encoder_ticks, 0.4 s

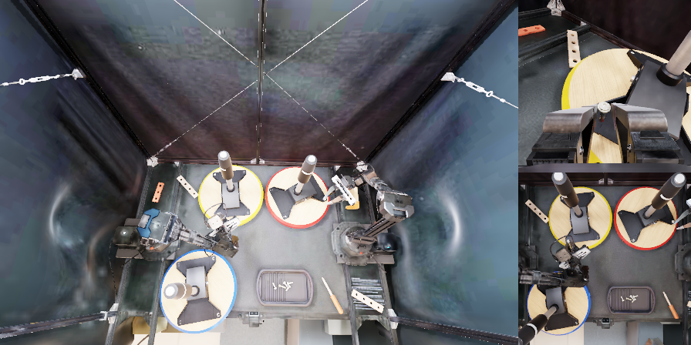R joints -98 3 46 49 96 -143, 172 -328 141, -45 82 -36, -89 -45 8, 19. L joints -11 19 22 44 94 -158, 98 179 109, 79 38 -48, 53 -82 22, 11. Camera -217 9 1240, 43 -1 -90, 2 -100 2
938,2081,2567,2607,3139,418,19,1924,2262,2304,2550,3120,255,11

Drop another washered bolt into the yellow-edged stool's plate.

938,2081,2567,2607,3139,418,19,1931,2275,2315,2549,3119,251,0
